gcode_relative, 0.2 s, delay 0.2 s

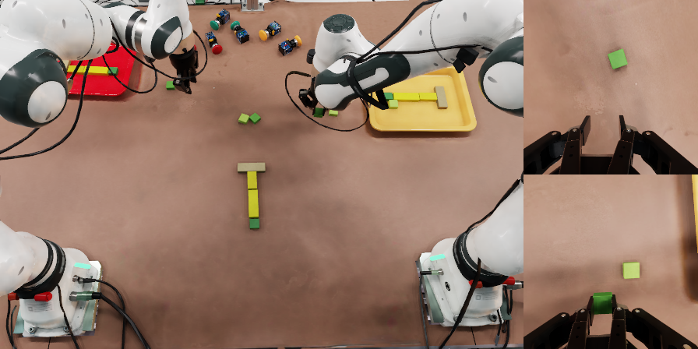R 465 -196 55, 1 -1 -100, -17 -99 1, 27. L 567 207 67, 0 1 -100, 95 -32 -1, 44. Camera -179 -14 1016, 41 0 -91, -2 -100 -1

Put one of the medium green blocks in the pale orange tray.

T1 G91 G1 X2.0 Y-28.8 Z0.1 A-0.3 B0.2 C1.0 S0.4
T2 G91 G1 X-11.8 Y-26.6 Z0.8 A-0.2 B0.0 C-1.2 S43.6
